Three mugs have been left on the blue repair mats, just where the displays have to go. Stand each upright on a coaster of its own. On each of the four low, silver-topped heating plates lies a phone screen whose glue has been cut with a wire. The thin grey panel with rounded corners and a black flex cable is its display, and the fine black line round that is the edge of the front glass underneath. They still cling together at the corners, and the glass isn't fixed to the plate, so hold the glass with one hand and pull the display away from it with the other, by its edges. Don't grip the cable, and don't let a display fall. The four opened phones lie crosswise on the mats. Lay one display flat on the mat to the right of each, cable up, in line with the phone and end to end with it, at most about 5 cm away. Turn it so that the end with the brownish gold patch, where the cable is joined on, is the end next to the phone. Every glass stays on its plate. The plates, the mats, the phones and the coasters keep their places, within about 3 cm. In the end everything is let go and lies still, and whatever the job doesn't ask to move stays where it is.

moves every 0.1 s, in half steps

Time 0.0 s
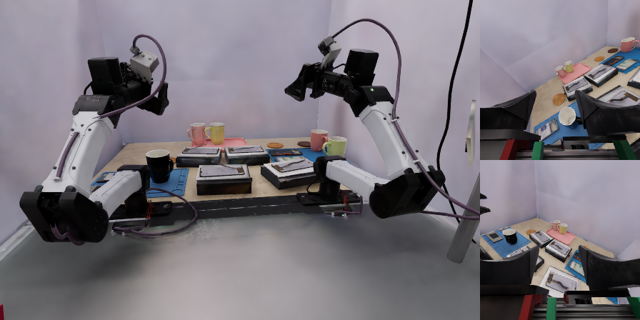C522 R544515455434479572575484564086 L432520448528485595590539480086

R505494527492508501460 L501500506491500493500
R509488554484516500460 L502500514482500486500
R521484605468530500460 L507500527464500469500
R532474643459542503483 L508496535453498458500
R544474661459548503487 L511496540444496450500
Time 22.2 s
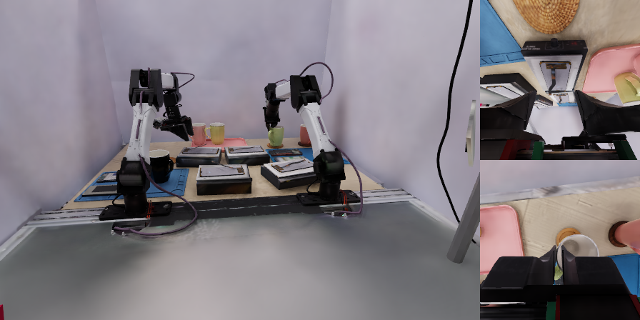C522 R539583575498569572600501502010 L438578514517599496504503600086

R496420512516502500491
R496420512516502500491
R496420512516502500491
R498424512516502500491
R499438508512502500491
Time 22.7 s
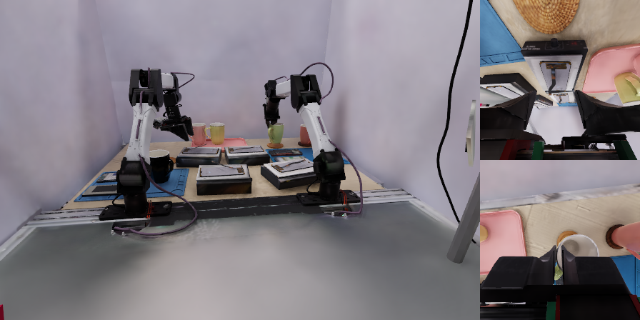C522 R539578577497567574600501503010 L438578514517599496504503600086

R500456500508502499491
R500464498506502499491
R501470496
R498474498
R498482500
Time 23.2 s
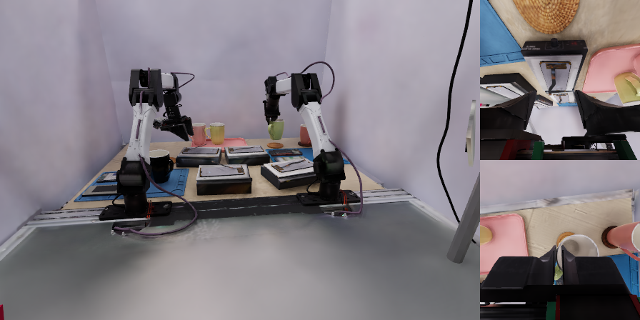C522 R539573577498565576600501502010 L438578514517599496504503600086

R500496500
R500508502
R500512502
R500510502
R500510502
R500510502
R500510502
R500510502
R500510502
R500510502
R499522504 L500508500499500492500
R499534508 L500516498500500486500
R499546508 L499530496498500471500
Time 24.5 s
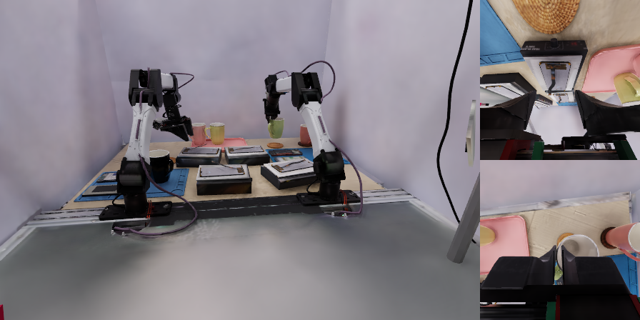C522 R539572577498563577600501502010 L437580514519598496503504600086

R499560506 L499544494497502459500
R502572500 L502542498503504448500
R502570498494500499491 L508542501505506444500
R502558500 L514538502506506450500
R500548502 L520536505506508456500
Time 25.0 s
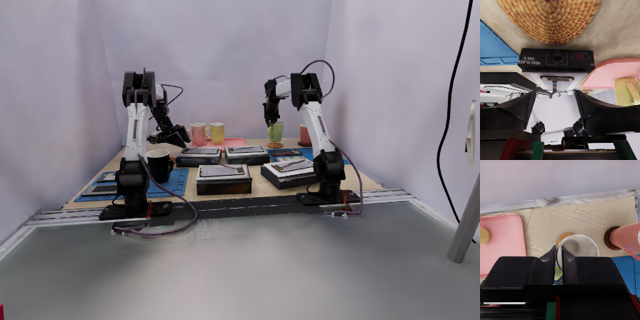C522 R539577577498563577600501502010 L435588513542590495501505600086

R499546504 L520532503504508468500
R502548500 L520526501505508478500
R502546498 L514518498504506486500
R502546498 L511512495501504490500
R502546496494500499491 L510508497501504492500
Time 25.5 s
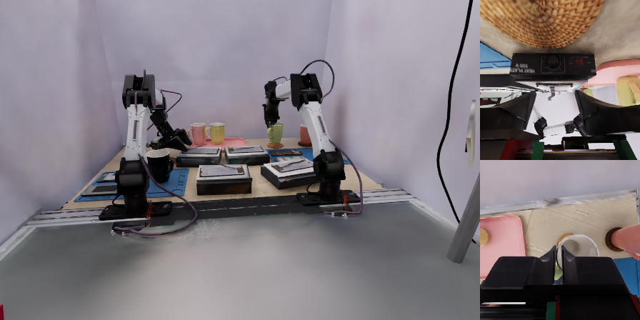C522 R539579578498562578600501502010 L436591514549587496503503600086

R502544496494500499491 L509508495501504492500
R502542496494500499517 L509508493499504492500
R502540496492500499517 L509508493499504492500
R502540496494500499516 L507508493499504494500
R503544490490500497500 L505508495
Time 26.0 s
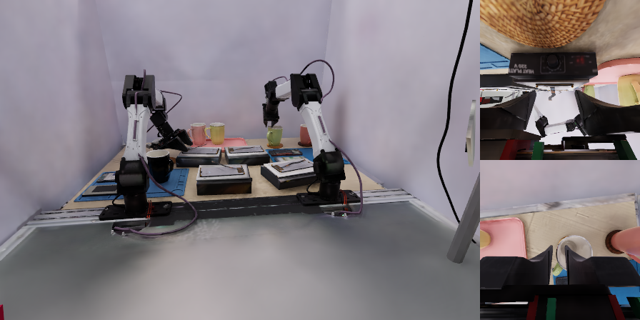C522 R539578579497560580600502502025 L437592513551586496504502600086

R504536484488500496500 L502508496
R505522480488500496500 L500506498
R503494474488500498500
R504474468490500499500
R504450456490500499500 L498504500
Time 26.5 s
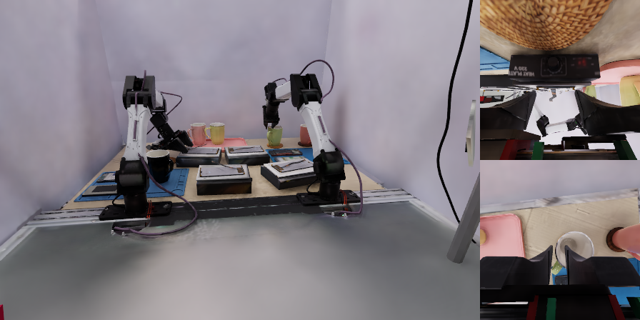C522 R539581577498563577600501502025 L438593513552585495505502600086

R502422450 L498506500
R492398424498494500500 L500508500
R478382402500486500500 L498508502
R453400367498470498500 L498508502
R431426344495456495500 L500510500
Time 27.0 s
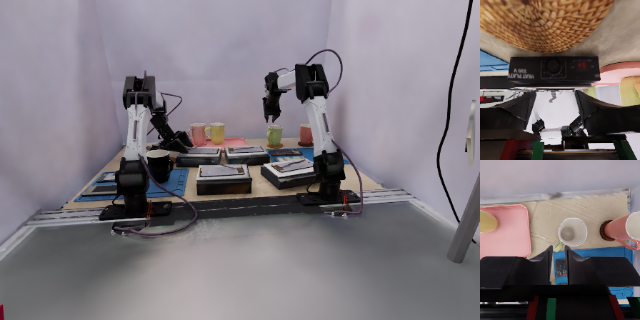C522 R537568564495564577600499508025 L438594513552585495505502600086

R419456328491444493500 L498510500
R411470327489438495500 L500510500
R409474333489436495500 L498510500
R404476334489434495500 L498512500
R388490351487426492540 L496512499
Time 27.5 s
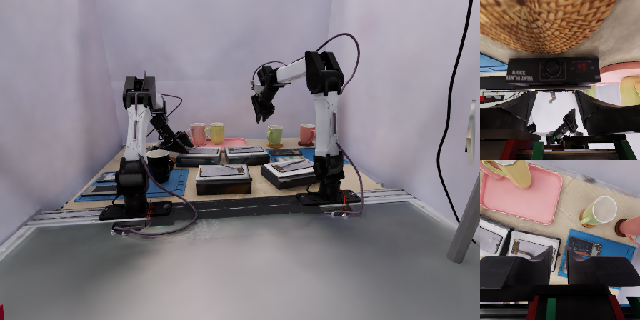C522 R520562535472567569591495542030 L438594513553584496505501600086

R375506361485416490540 L496512498
R358528393481404488540 L496512498
R350546412478396485522 L496512498
R340556439478392483518 L494512497
R333560452478390483509 L496510498
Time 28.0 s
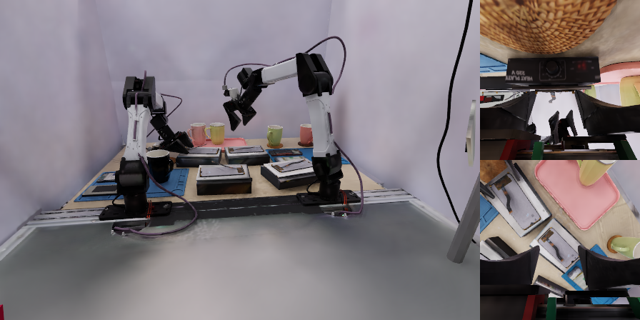C522 R496566522449573545559492580084 L438594513554584496505501600086

R349556450480398485500 L496512498
R368548447479404487500 L496510498
R400542443481430492500 L496510498498500504476
R421538443481450493500 L497510496498500504476
R439542442481472493500 L496510498498500504482
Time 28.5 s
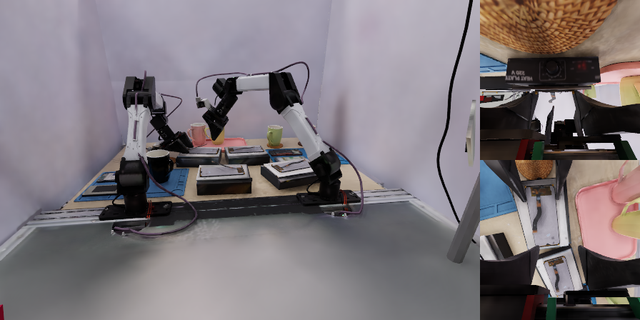C522 R469576521440579514514493599085 L438594513554584496505501600075

R440540450484482496500 L496510498498500504488
R439542454486490498500 L497508496498500504488
R439544460486494498500 L497508496498500504488
R456528468486496498500 L497508496
R477514477488500498500 L497508496
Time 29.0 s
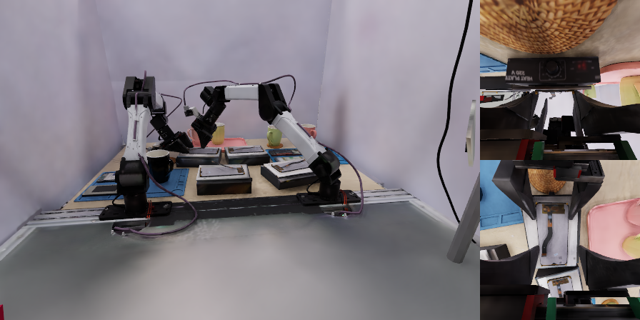C522 R455585517440580507505495600085 L438594513554584496505501600075

R499502478488502496500 L497508496
R511496479488502496500 L497508496
R509494479488502496500 L496508498
R509494479488502496500 L497508496
R508494481490500499500 L497508496
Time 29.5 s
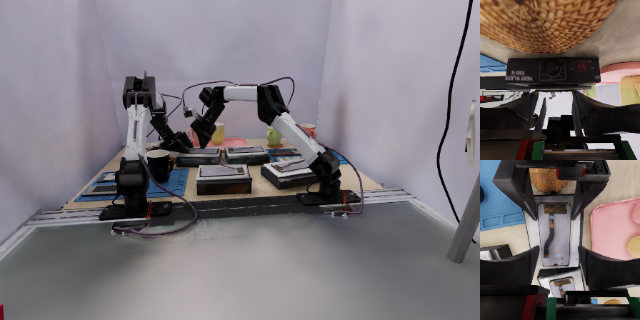C522 R456585515441581506506497600085 L438594513554584496505501600075

R504496486492500499500 L496508498
R502500488494498501500 L497508496
R499498492 L497508496
R497498496 L496508498
L497508496
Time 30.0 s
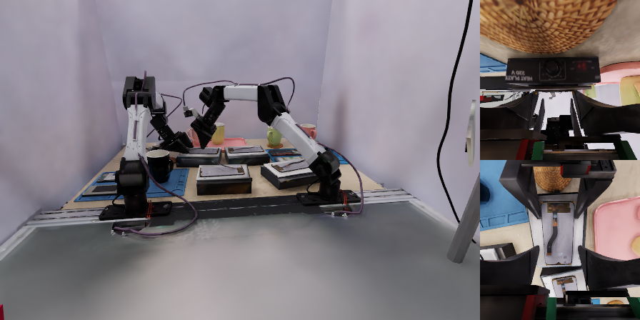C522 R456585514441581503506500600085 L438594513554584496505501600075

L497508496
L496508498
L497508496
L497508496
R499498504 L496508498
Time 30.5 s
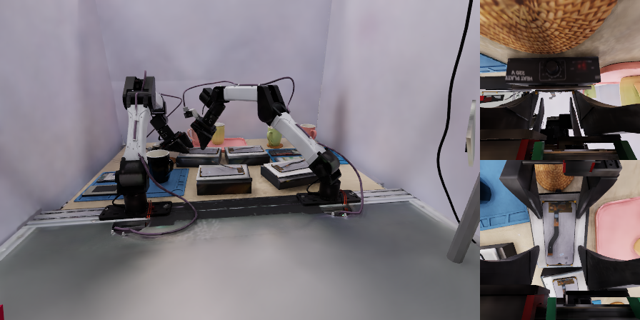C522 R456586513442581502506502600085 L438594513554584496505501600075

R499494504 L497508496
R497492506 L497508496
R499492504 L496508498
R499488504 L497508496
R499488504 L497508496
R499494504 L498506498
R499500504 L498504500
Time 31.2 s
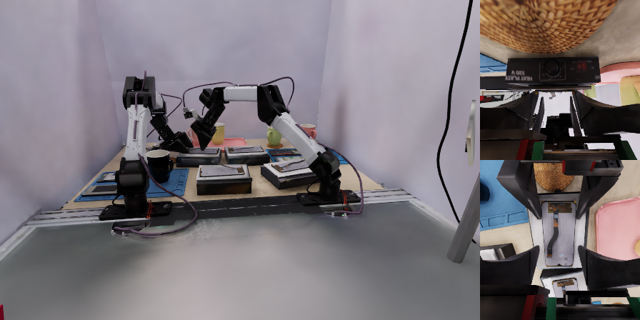C522 R456587514441581502506501600085 L438594513554584496505501600075

R499510504 L498504500
R500522502 L498504500
R500520502 L498504502
R498514502 L498504502
R498504504 L498504502
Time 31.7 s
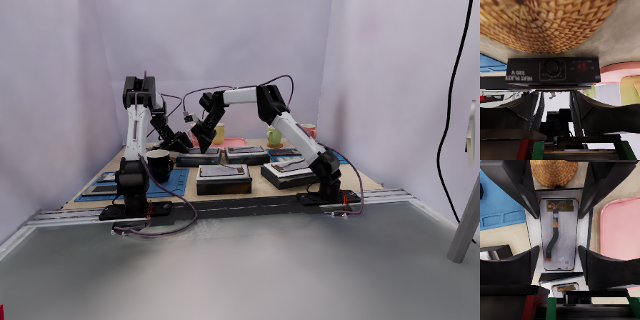C522 R456591513442581502506502600085 L438594513554584496505501600075

R498500504 L498504502
R499498504 L498504502
R500500502 L498504502
L498504502
R502502500 L498504502
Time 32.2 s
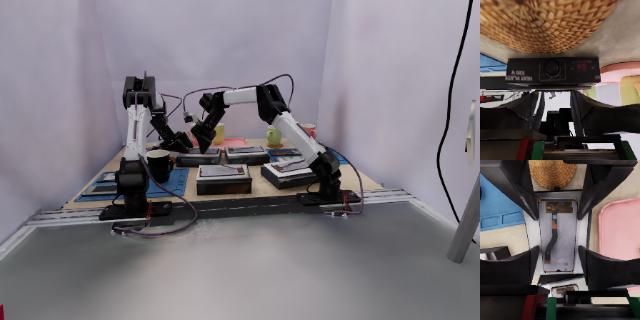C522 R455591514441580503506501600085 L438594513554584496505501600075

R502504500 L498504502
R502504500 L498504502
R502504498 L498504502
R504506499 L498504502
R504506499 L498504502
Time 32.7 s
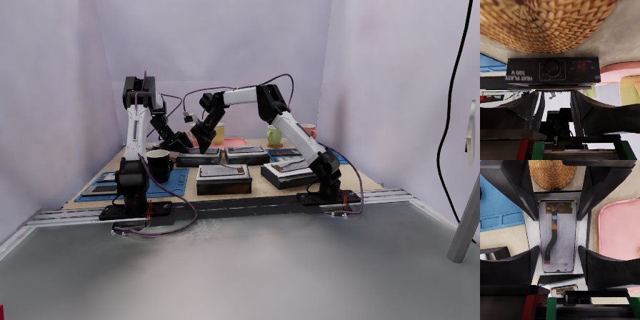C522 R455591514440580503506500600085 L438594513554584496505501600075

R504506499 L498504502
R504506499 L498504502
R504506499 L498504502
R504506499 L498504502
R502506498 L498504502
R502504498 L498504502
R502504498 L498504502
R504504499 L498504502
R504504499 L498504502
R504504499 L498504502
R502504498 L498504502
R502504498 L498504502
R502498498 L498504502
R504494499 L498504502
R504494499 L498504502
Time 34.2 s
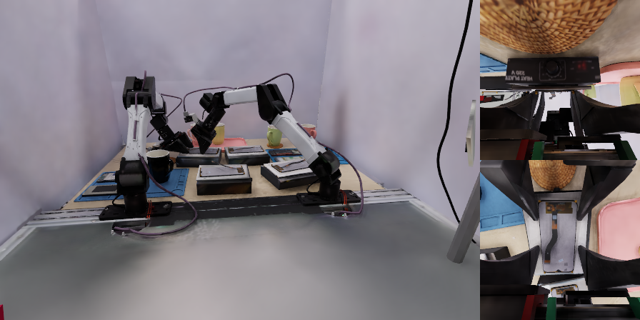C522 R455591514440580503505500600085 L438594513554584496505501600075

R502494500 L498504502
R502492500 L498504502
R500492502 L498504502
R498492504 L498504502
R496492503 L498504502
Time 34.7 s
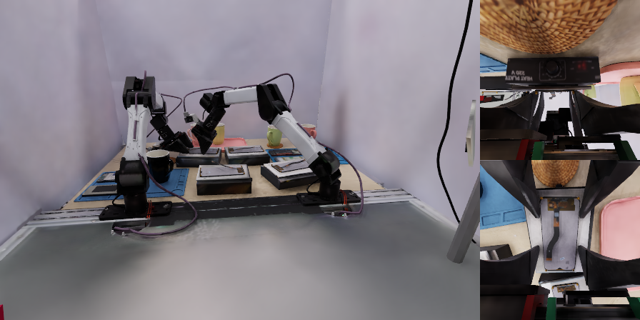C522 R456591513442581502505501600085 L438594513554584496505501600075

R493494507 L498504502
R491494507 L498504502
R493500507 L498504502
R497506506 L498504502
R497506506 L498504502
R498506504 L498504502
R496506503 L498504502
